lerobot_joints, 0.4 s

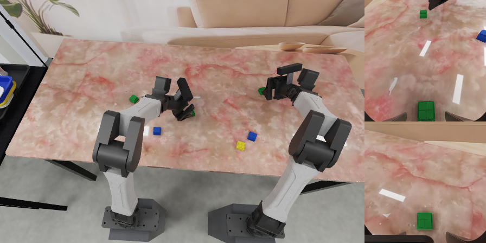R joints -20 130 97 -9 -31 -25, 564 -347 51, 78 27 -57, 33 -94 1, 65. L joints -11 115 73 -7 43 41, 442 38 47, 33 -76 -56, -93 -37 -4, 62. Camera -2 45 787, 46 2 -89, 5 -100 1
{"right_j1.pos": -19.8, "right_j2.pos": 130.0, "right_j3.pos": 97.2, "right_j4.pos": -8.8, "right_j5.pos": -30.9, "right_j6.pos": -25.2, "right_grip.pos": 87, "left_j1.pos": -11.0, "left_j2.pos": 114.9, "left_j3.pos": 72.8, "left_j4.pos": -7.4, "left_j5.pos": 43.2, "left_j6.pos": 41.4, "left_grip.pos": 83}

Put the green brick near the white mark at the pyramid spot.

{"right_j1.pos": -19.8, "right_j2.pos": 130.0, "right_j3.pos": 97.2, "right_j4.pos": -8.8, "right_j5.pos": -30.9, "right_j6.pos": -25.2, "right_grip.pos": 87, "left_j1.pos": -11.7, "left_j2.pos": 118.9, "left_j3.pos": 75.6, "left_j4.pos": -7.4, "left_j5.pos": 43.3, "left_j6.pos": 41.2, "left_grip.pos": 83}
